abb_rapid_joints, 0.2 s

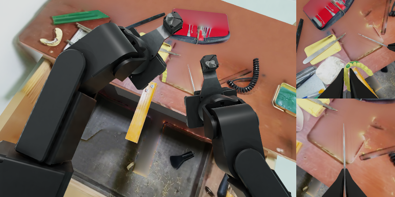R joints -24 3 34 -82 -12 -24 71, 503 -54 23, 50 9 -86, 16 -99 -1, 2. L joints 43 -9 -30 62 31 -33 -70, 567 53 74, 28 -38 -88, -82 -58 -1, 9. Camera 357 66 525, 28 -1 -96, 0 -100 1
T_ROB_R: MoveAbsJ [-24.5,3.0,34.2,-81.5,-12.0,-23.5,70.5], vmax, fine, tool0;
T_ROB_R: g_MoveTo 2.2;
T_ROB_L: MoveAbsJ [43.1,-9.4,-29.8,61.7,30.7,-33.4,-70.1], vmax, fine, tool0;
T_ROB_L: g_MoveTo 9.5;

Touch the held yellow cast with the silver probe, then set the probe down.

T_ROB_R: MoveAbsJ [-26.4,8.3,34.3,-89.3,-17.9,-14.4,72.3], vmax, fine, tool0;
T_ROB_R: g_MoveTo 0.0;
T_ROB_L: g_MoveTo 0.0;
